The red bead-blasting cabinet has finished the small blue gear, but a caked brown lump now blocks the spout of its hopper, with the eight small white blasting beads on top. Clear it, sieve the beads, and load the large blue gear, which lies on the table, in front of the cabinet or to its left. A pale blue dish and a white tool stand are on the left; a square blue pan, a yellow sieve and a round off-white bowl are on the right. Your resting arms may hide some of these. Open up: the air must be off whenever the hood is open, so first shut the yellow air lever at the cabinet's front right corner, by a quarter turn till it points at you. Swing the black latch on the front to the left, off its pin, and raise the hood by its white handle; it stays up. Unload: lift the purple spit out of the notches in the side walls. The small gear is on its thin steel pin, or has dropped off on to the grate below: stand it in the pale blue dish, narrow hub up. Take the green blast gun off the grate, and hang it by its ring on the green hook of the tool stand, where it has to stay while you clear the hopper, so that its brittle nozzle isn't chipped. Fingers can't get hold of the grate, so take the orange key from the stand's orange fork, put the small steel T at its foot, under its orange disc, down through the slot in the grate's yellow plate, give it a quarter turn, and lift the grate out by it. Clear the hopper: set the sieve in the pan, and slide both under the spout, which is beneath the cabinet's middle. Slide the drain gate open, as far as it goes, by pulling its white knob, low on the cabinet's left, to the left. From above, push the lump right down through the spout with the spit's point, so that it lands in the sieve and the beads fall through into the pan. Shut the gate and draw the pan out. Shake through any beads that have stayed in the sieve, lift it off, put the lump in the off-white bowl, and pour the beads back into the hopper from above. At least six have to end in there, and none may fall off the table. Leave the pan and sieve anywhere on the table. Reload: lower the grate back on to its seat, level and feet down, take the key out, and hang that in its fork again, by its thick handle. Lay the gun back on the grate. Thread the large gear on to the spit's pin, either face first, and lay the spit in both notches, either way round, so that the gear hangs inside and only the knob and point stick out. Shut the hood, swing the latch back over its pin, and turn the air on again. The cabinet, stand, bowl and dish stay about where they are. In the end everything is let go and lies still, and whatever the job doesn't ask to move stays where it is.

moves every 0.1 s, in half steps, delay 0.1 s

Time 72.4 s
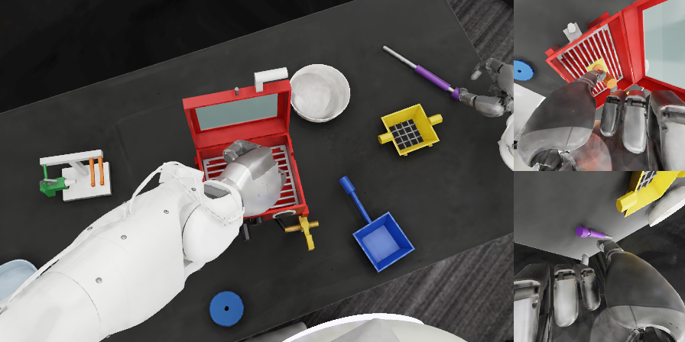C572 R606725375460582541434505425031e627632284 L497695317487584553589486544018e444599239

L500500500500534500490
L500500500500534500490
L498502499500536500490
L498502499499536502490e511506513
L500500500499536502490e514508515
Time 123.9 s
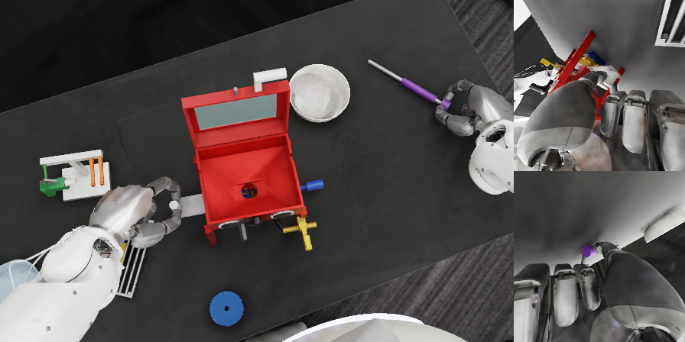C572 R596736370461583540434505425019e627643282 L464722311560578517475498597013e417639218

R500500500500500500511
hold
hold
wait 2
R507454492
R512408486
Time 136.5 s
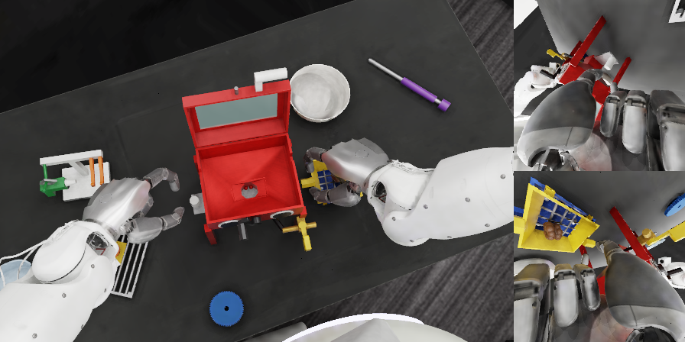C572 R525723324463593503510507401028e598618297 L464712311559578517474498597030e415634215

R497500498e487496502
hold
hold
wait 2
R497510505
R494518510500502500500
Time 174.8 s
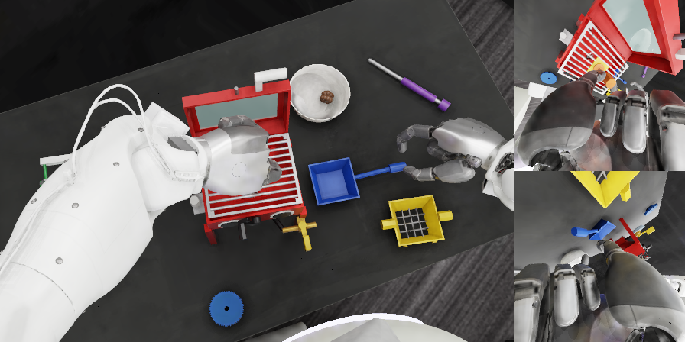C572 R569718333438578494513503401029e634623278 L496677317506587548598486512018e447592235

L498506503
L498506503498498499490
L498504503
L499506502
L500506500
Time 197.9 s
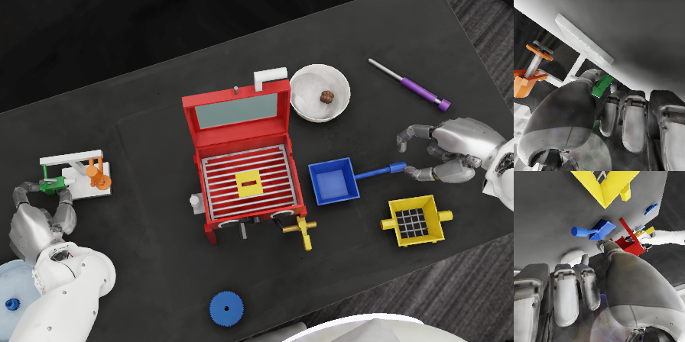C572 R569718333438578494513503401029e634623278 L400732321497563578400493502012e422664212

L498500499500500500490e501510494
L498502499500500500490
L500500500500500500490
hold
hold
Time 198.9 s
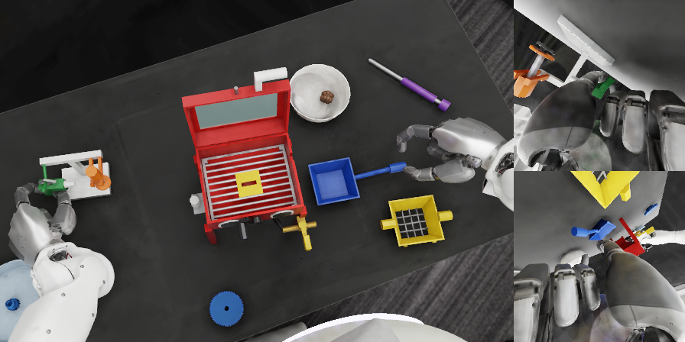C572 R569718333438578494513503401029e634623278 L400731320501565576400493507012e421664210

L501490487496508500490
L500492488496508500490
L500492488496508500490
L504480472490520501490
L507470456486532501490
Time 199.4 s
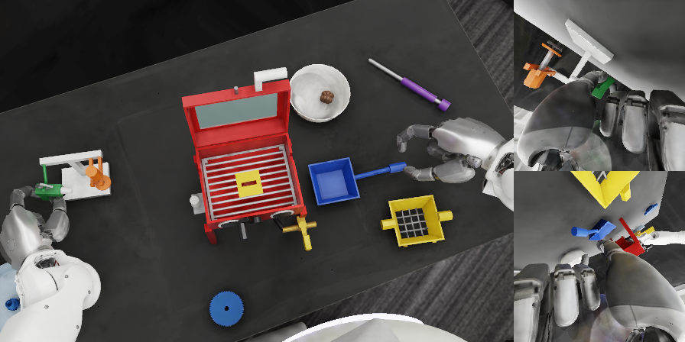C572 R569718333438578494513503401029e634623278 L401728316510570571402494520012e417658204

L512452459490530513490
L528440468493526524490
L532436472492524526490
L534436473492526526490
L534436473494526527490
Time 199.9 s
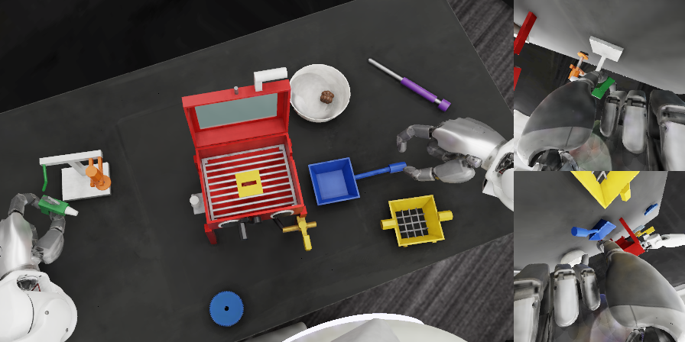C572 R569718333438578494513503401029e634623278 L409713306514578561414479546012e412648190

L534436473494524527490
L518464485496512514490
L499490497
L500500500
hold
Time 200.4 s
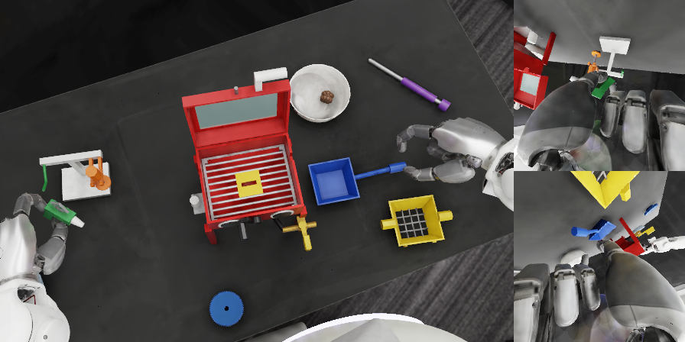C572 R569718333438578494513503401029e634623278 L413705303511581557422471556012e411643186

hold
L517494510499508502491e500498507
L564484532498528511491e498496527
L622468556496552523491e499492555
L662458563493568535491e502480577
L683452555493578549491e507466592
L678454536490582561491e515450599
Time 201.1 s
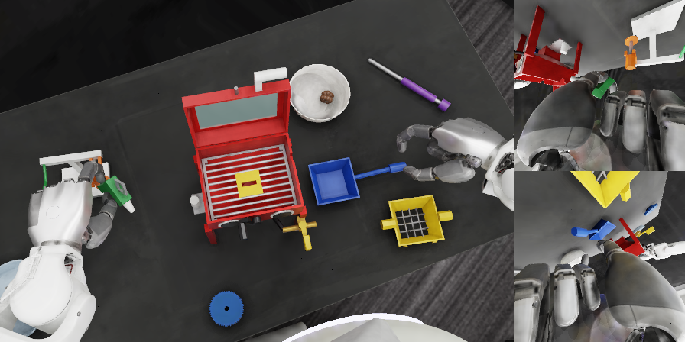C572 R569718333438578494513503401029e634623278 L447697316513588545469460586012e412638199

L652462516490578570491e523436596
L614468503491568576491e531426587
L575472497493554577491e536422574
L541472496497540570491e537428556
L520476498499528555491e531442539
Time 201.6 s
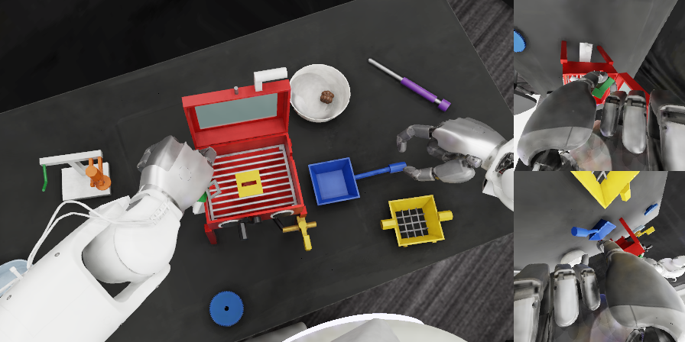C572 R569718333438578494513503401029e634623278 L474689317473588539546476585012e418622219

L507486500500516532491e520466521
L503494499500506512491e508488507
hold
hold
hold
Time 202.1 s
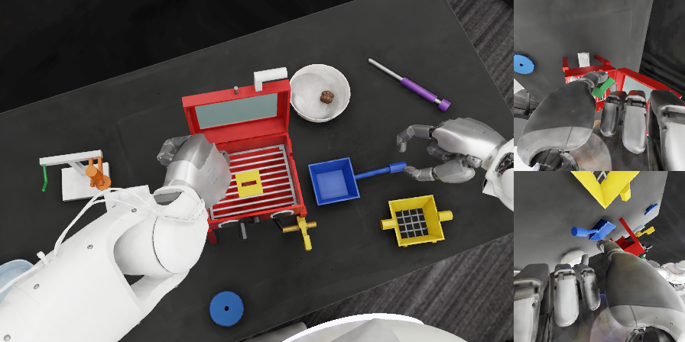C572 R569718333438578494513503401029e634623278 L475687317464584541555483582012e424615226

hold
L510508503498504503491e508496514
L536528514495514513491e532490544
L564548521493528524491e559484573
L582560522492536530491e582480586
L585558521494536531491e593484583
L574548515496532528491e585490565
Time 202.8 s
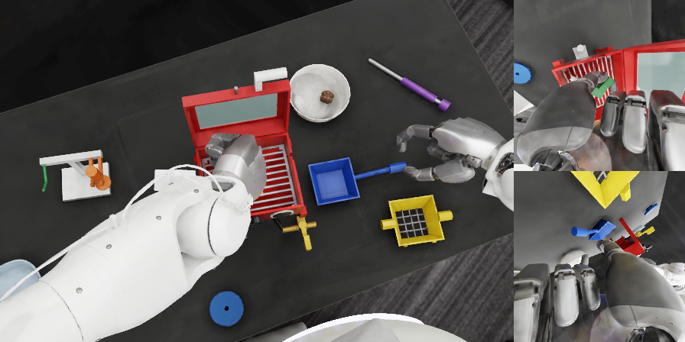C572 R569718333438578494513503401029e634623278 L491699322457577546575502567012e436612239

L549530507497522517491e557494537
L520512502499508506491e523498513
hold
hold
hold
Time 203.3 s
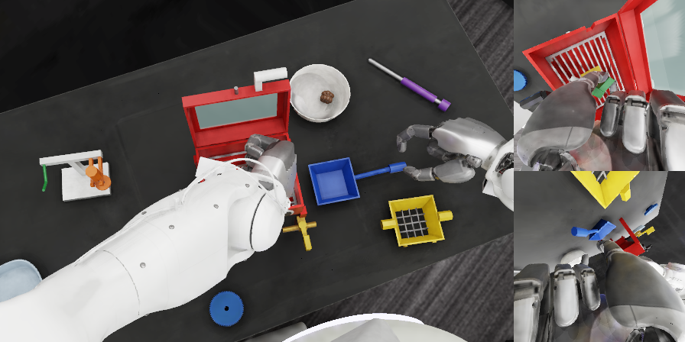C572 R569718333438578494513503401029e634623278 L497703323455575549580509559012e446611247

hold
L501502498
L502504497498500499491
L505504496497500498491
L505506496
L504506498499502497491
L502506497e508490502
L501506498e511490502
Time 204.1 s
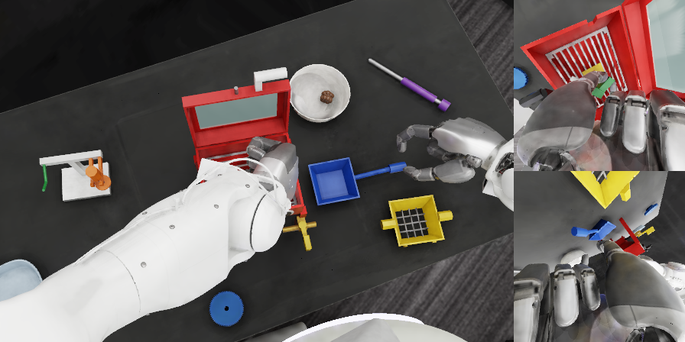C572 R569718333438578494513503401029e634623278 L498705322457576548580509559011e446612247

L503506499
L500506500
L500506500
L500506500
L500506500
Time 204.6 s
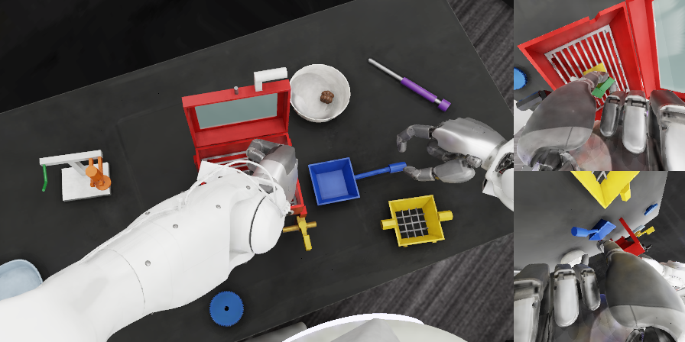C572 R569718333438578494513503401029e634623278 L498706321457576548581509559011e447611247

hold
hold
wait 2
L500500500498500499516
L500500500498500499516
L500500500500500500510
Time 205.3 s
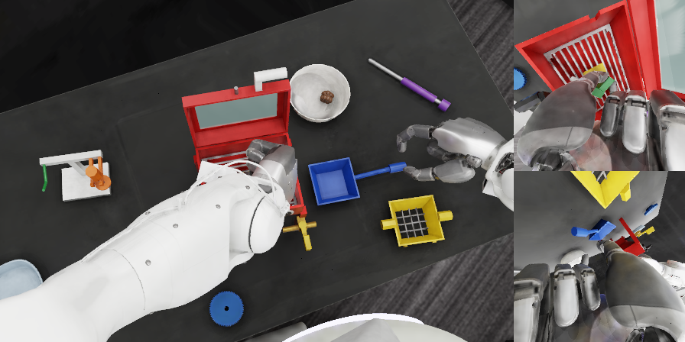C572 R569718333438578494513503401029e634623278 L498706322457576548581508559021e447611247

hold
hold
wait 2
L507454492
L514410483
L507440492
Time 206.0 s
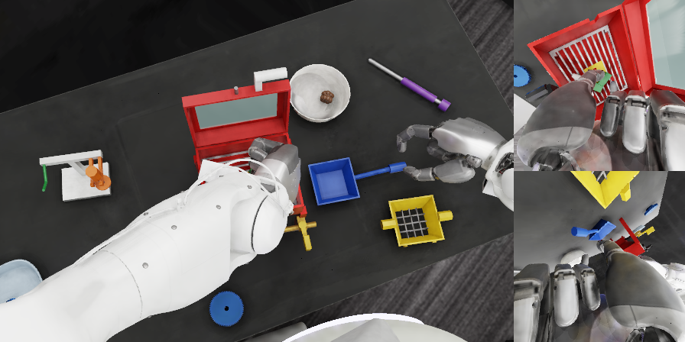C572 R569718333438578494513503401029e634623278 L500697320457577548581508558022e447608246

L500486500
hold
hold
L477494491494498499500e488490489
L424480468482492494500e460470454
L382460437476488486500e431452412
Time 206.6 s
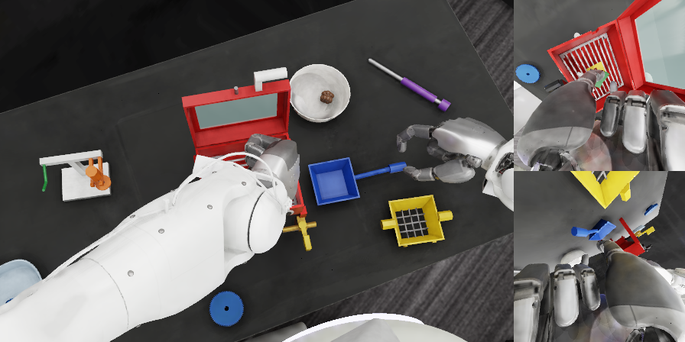C572 R569718333438578494513503401029e634623278 L492693316457580542579511560022e442602237

L375440412473486475500e419452380
L403434400475490467500e424466368
L442440412482496467500e442484384
L474460446491500476500e467496425
L493484480499500490500e489500471
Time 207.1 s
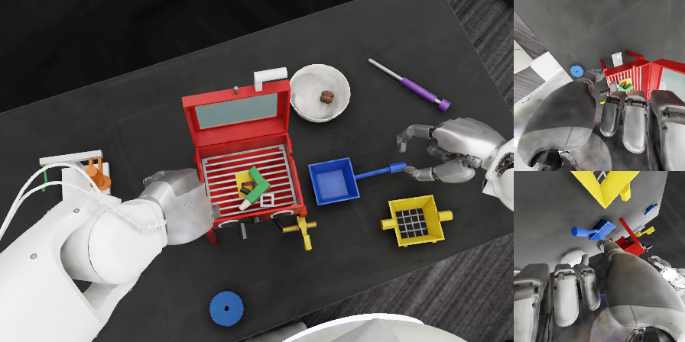C572 R569718333438578494513503401029e634623278 L471679294478595522578504563022e427594213

L499496497
hold
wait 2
L502516497498500499500e499506506
L509558489494500494500e492522521
L517606475488498489500e488544537
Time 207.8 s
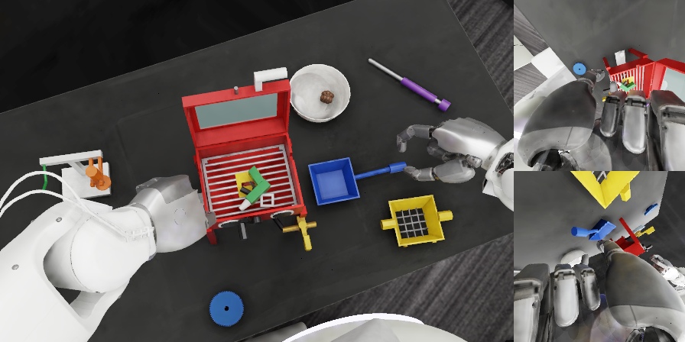C572 R569718333438578494513503401029e634623278 L472685292480596520578503563022e425598212

L526640455486496485500e486564545
L536656433482496483500e486576545
L542652418480496482500e488582541
L543632414482494483500e491578532
L538598422486494485500e494564522
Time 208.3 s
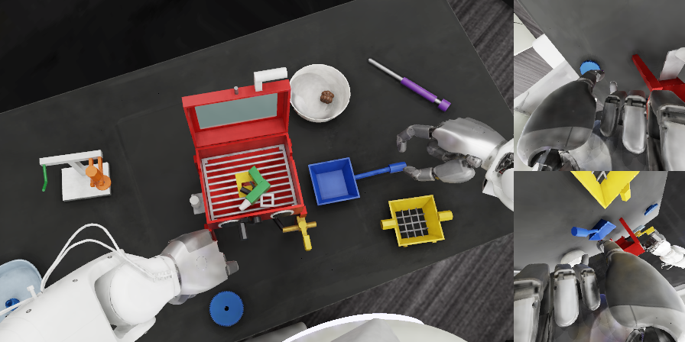C572 R569718333438578494513503401029e634623278 L481723274495600504575501566022e422614222

L524556449492498491500e497540512
L508520482e500516504
L501504498
hold
hold
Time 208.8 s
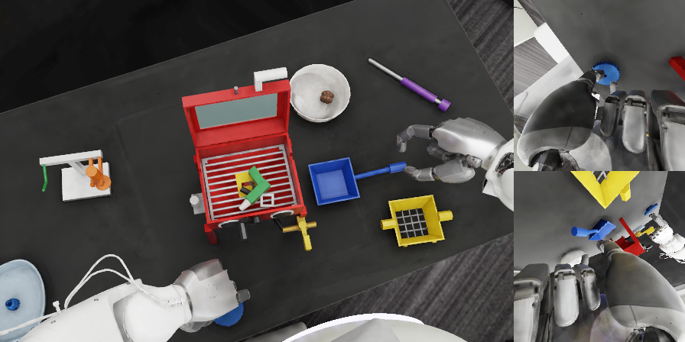C572 R569718333438578494513503401029e634623278 L484731268500600500574500567022e421621224

hold
L500500500500500500540
L501500498500500500540
L501500498500500500529
L499500497498500499514
L499508497498500499506
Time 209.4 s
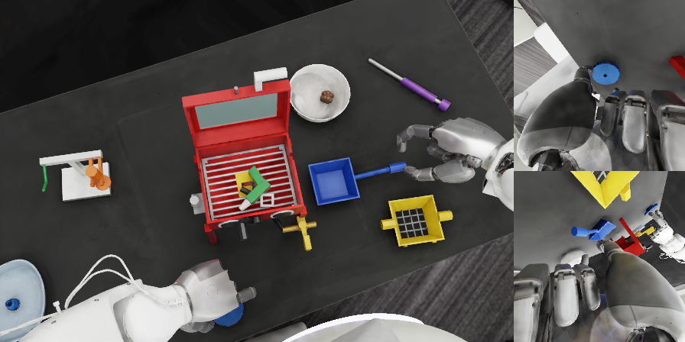C572 R569718333438578494513503401029e634623278 L484730268500600500574500567072e421622225

L501516498
L501518498
L501518498
L503518499
L503518499
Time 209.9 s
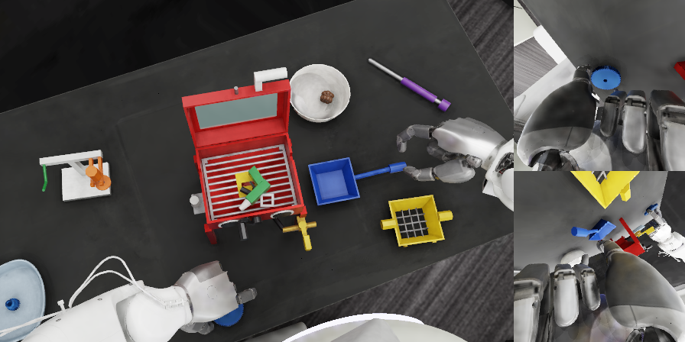C572 R569718333438578494513503401029e634623278 L484735268500600499574500567072e422624226

L500510500500500500472
L500502500500500500472
L501500498500500500490
L501500498500500500490
L500500500500500500490
